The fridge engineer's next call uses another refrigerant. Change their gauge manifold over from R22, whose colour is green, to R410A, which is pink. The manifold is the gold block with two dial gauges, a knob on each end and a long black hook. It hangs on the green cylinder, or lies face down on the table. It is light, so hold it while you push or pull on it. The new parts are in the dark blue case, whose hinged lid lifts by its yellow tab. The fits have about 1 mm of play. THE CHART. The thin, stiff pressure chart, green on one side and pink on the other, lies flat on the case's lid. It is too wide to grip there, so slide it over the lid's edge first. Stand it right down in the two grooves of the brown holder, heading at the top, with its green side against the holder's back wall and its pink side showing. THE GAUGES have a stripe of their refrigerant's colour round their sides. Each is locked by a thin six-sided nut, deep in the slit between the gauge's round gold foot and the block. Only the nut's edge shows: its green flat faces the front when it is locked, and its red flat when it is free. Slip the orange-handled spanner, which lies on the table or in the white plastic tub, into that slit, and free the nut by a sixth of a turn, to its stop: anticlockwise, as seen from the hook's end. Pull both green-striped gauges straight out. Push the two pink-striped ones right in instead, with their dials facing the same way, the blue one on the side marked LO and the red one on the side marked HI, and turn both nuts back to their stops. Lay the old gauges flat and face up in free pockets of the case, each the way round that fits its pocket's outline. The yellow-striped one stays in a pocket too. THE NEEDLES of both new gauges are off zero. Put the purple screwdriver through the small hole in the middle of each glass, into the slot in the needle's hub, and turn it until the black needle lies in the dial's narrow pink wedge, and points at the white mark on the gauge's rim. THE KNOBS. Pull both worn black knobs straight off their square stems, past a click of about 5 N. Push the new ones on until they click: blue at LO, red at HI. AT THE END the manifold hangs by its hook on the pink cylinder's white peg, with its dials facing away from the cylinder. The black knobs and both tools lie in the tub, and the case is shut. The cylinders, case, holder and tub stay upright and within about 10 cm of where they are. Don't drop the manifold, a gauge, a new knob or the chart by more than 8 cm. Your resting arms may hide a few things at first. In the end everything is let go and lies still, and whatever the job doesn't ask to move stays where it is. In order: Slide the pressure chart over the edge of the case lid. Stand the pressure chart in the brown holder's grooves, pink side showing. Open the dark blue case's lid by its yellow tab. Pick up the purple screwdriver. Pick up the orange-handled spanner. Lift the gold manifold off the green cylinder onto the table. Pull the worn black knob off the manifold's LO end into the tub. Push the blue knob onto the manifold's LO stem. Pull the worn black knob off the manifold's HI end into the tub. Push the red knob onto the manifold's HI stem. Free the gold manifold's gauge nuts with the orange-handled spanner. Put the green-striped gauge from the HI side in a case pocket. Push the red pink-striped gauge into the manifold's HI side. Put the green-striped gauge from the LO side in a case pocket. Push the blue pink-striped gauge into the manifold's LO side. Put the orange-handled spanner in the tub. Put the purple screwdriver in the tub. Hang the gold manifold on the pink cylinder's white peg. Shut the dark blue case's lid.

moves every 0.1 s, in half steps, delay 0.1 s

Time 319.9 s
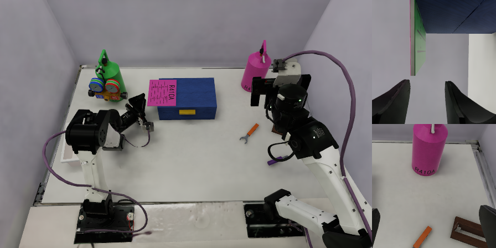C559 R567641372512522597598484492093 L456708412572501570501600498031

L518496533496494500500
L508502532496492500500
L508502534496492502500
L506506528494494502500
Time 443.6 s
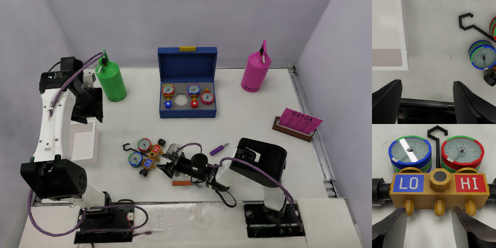C559 R472718343409514540540498592042 L417677366495594533599501513047

R507466510503506514500 L499494510508500500500
R507474510501504510500 L500496502
R506480506502504506500
R502486504 L498500496
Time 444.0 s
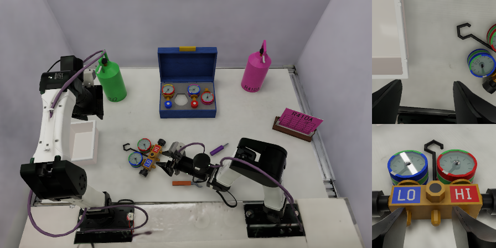C559 R473715345409509542542499591042 L417676368495593537599501512047

R500488500 L498506496
R500496498 L498508496
L500508496
R500504498 L500506498
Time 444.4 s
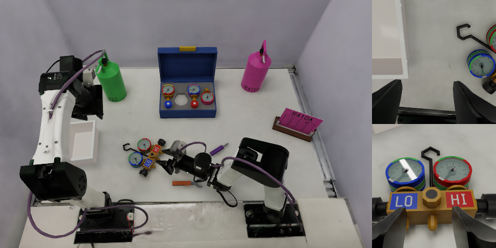C559 R473713345410506543543499590042 L417675368495592538599501512047

R500504498 L500504498
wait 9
R483512509
R469518516
R463520520
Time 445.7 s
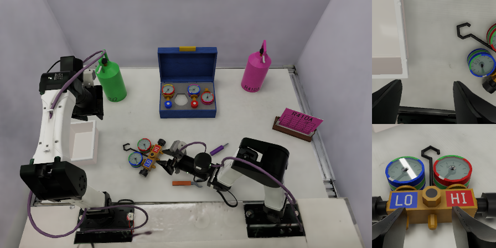C559 R473713345410507543543499590042 L417676368495593537599501512047

R457524522
R463526520
R465524518
R469522516
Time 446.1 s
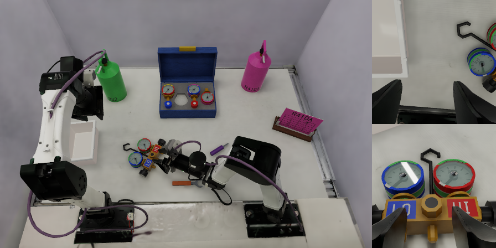C559 R469715348410507543543499590042 L417676368495593537599501512047

R475516513
R479518511
R479518511
R477524511
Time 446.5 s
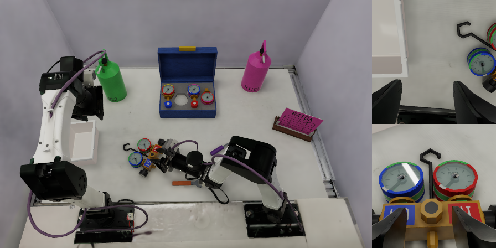C559 R467717349410507543543499590042 L417676368495593537599501512047

R477522511
R481514509
R483506509
R486500507
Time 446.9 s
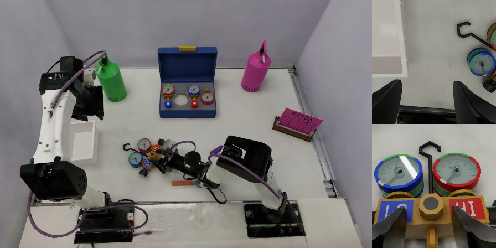C559 R466720349410509543543499590042 L417676368495593537599501512047

R486500507
R486500507
R486500507
R488500507
R494498504
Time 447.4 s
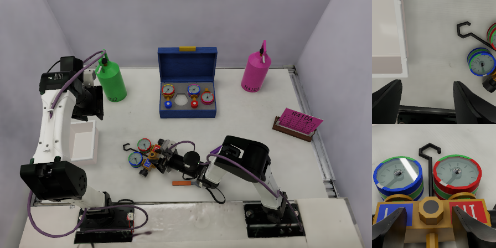C559 R465720350410508543543499590042 L417676368495593537599501512047

R498498502500500502460
R500498502500500500460
R500500502500500500472
R498500500500500500479
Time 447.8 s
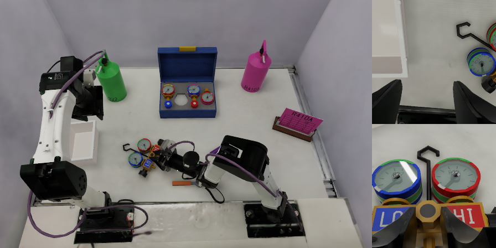C559 R464720350410507543543499590022 L417676368495593537599501512047

R498500500500500500479
R500500500500500500479
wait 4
R500482498496500496490
R502462498492500492490
R502432502484500499490
R500402506477502511490
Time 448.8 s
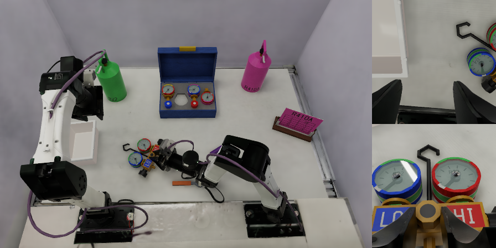C559 R464720350410510543543499590022 L417676368495593537599501512047

R495400518460506530490
R486400529447510547490
R480406535439514557490
R480406537437514563490
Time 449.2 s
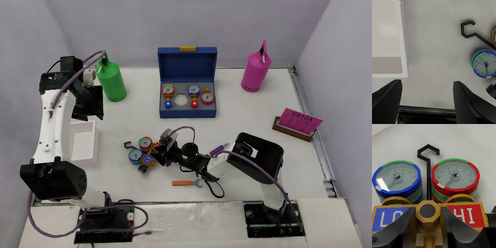C559 R465715354412516546548519586022 L417676368495593537599501512047

R478408535436514567490
R476412535436512567490
R476422535434512567490 L500500498498502500500
R478432537434510567490
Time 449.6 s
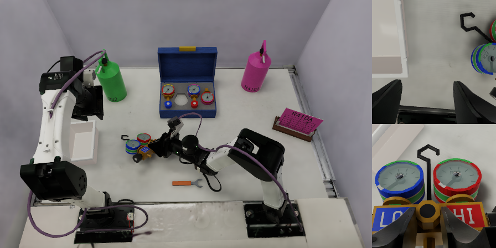C559 R464711360415512551549554569022 L417676368495593537599501512047

R480438537434510569490 L538504498494526502500
R480442537434508571490 L574508498492548504500
R482452533434508571490 L606508500488568503500
R482460531434506569490 L618508500488574503500
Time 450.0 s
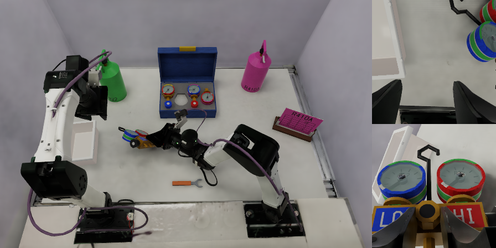C559 R462709367417509556538582543022 L424676368499593535600501500047

R482468529436504567490 L612506500488574503500
R484474531436504565490 L608508496488574503500
R487488523451504555490 L610508500490574503500
R491502516464502544490 L612508506494574504500
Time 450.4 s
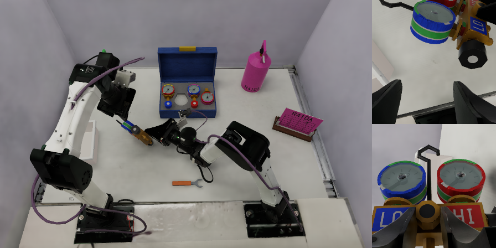C559 R460710373419505559516598513022 L443676369510595529593501463047

R494510506478500529490 L584532502494556504500
R496516500487500515490 L552556495494538504500
R496512496494498508490 L520550493494520502500
R496510494 L506532500498510502500
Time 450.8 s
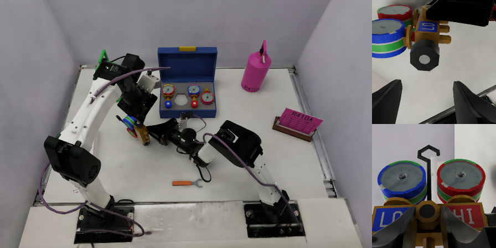C559 R460711376420500561502600502022 L456681369515597521579500439047

R496510494 L506506508506506498500
R496510492 L504502506506506498500
R496510492 L502504504504504498500
R496510492 L502504502
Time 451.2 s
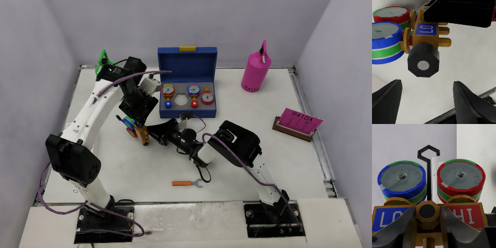C559 R460712376421499561500600501022 L456684369516597520578501437047

R496508492
R496508494
R498508494
R498508494 L500496498
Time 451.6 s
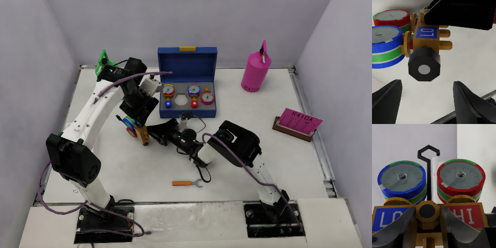C559 R460712376421499561500600501022 L457685370516597520577501436047

R498508494 L500494498
R498508494 L498496498
R498508494
R498508494
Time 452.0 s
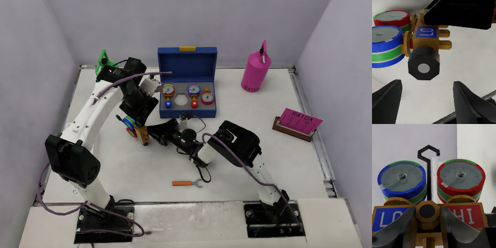C559 R460712376421499561500600501022 L457684370517596521577501436047

R498508494
R498508494
R498508494
R498508496 L502514508502502498500
R498508496 L503524516504504494500
R498508496 L505526520504506494500
R498508496 L505522520506504494500
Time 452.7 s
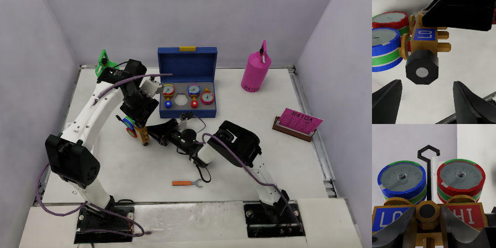C559 R460712376420499561500600501022 L457686369517596520576500435047

R500506496 L501518518506502496500
R500506496 L499518512
R500506498 L498516508
R500506498 L498514508
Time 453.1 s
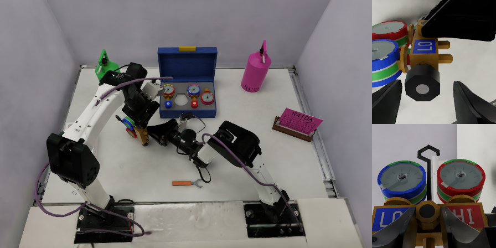C559 R460712376420499560500600501022 L457690370519596520575499434047

R502506500 L496514506502498498500
R502506500 L498510508
R500506498 L496506508
R500506498 L496504504
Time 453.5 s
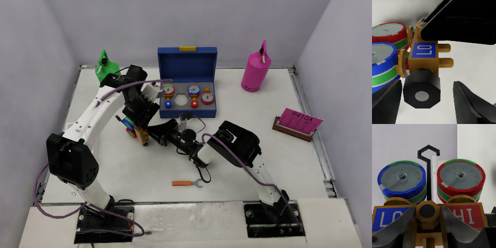C559 R460712376420499560500600501022 L457692370519596521575499434047

R500506500 L496502504
R500506500 L496498504
R500506498 L498496506
R500506500 L498498506
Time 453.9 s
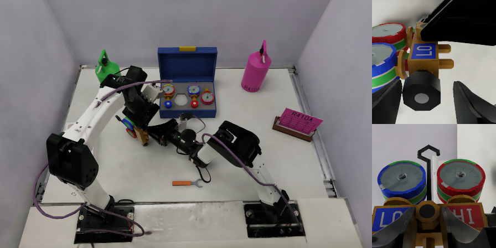C559 R460712376420499560500600501022 L457693370519596521575499434047

R500506500 L498498506
R500506500 L498498504
R500506500 L498498502500498500460
R500506500 L500498502500498500460
R500506498 L500498500498500500466
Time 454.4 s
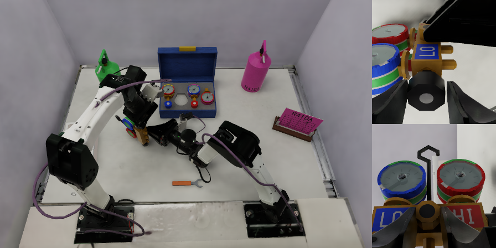C559 R460712376420499560500600501022 L457693371519596522575500434033

R502504500 L502500498498500500470
R502504500 L502500498498498500469
R502504500 L502500498498498500469
R502504500
R502504500
R502504500
R502504500
R502504500
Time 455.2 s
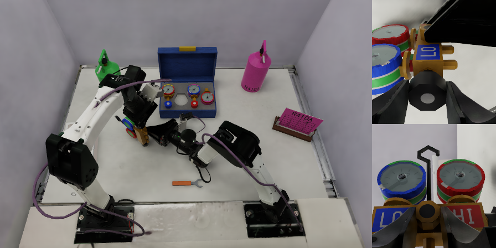C559 R460712376420499560500600501022 L457693371519596522575500434032

R502504500
R502504500
R502504500
R500504500
R500504500
R500504500
R500504500
R500504500
R502518498496500494490 L500500500
R502532498495500490490 L500496500502500500490
R504542498493500486490 L500482500
R506550496491500483490 L498468498506500498490
